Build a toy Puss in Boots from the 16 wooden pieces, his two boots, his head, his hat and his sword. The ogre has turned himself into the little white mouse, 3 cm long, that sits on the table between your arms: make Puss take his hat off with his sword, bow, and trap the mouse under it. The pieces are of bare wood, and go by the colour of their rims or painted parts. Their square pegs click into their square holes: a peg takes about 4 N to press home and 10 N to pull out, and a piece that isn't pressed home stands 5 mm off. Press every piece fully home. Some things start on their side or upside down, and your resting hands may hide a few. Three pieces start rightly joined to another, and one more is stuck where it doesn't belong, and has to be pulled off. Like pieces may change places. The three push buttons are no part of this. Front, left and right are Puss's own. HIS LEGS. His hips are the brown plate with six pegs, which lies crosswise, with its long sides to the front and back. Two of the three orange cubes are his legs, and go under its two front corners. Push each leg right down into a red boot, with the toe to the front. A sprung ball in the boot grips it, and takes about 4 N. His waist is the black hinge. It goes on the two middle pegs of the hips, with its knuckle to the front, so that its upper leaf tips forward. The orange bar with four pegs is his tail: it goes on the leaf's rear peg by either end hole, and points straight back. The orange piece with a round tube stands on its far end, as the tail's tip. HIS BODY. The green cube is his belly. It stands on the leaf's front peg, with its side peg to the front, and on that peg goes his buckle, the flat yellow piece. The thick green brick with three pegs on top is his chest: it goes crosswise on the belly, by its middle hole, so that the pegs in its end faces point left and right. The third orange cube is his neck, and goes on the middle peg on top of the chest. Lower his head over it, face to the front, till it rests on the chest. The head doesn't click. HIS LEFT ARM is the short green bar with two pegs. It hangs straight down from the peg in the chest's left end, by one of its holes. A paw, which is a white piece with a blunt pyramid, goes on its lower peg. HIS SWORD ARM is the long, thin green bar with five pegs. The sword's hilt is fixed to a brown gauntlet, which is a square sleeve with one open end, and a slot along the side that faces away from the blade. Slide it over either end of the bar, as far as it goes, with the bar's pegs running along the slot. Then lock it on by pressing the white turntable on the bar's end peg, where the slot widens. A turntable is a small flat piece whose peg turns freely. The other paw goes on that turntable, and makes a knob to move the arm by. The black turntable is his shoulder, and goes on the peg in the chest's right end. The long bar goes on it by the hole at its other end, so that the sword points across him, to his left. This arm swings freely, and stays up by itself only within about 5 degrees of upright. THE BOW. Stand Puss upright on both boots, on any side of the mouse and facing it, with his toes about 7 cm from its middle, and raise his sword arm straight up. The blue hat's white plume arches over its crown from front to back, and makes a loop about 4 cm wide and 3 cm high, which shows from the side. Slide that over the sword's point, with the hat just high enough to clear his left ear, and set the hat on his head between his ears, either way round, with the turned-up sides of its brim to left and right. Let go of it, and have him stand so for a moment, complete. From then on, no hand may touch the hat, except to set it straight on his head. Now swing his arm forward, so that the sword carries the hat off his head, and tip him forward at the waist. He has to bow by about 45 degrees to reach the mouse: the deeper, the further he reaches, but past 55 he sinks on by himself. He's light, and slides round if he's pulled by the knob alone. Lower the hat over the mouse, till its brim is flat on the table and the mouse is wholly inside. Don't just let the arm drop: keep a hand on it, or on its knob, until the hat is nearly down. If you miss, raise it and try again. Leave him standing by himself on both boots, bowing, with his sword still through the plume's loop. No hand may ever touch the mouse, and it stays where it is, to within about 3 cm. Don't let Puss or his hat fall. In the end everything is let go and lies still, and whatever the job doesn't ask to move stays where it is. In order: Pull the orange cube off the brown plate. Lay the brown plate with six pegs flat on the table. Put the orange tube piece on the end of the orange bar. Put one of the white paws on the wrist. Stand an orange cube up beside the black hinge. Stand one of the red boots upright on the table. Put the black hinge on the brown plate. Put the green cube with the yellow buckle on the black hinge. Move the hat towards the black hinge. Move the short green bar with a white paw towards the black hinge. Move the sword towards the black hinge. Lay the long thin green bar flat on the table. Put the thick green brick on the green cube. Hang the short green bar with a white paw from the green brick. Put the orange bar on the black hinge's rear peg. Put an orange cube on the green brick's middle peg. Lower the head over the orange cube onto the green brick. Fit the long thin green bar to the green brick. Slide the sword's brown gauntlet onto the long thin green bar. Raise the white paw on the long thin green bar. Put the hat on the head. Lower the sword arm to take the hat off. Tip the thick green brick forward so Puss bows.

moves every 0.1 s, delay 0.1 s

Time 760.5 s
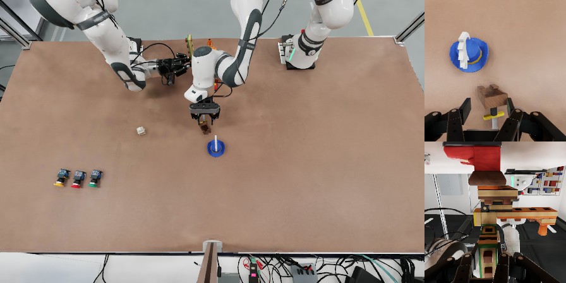C571 R474695424598479498503502600032e394594398 L486720349498592461400497498062e558599445

L511533488500497496500
L505526491500498497500
L498517493
L493510494500499500460
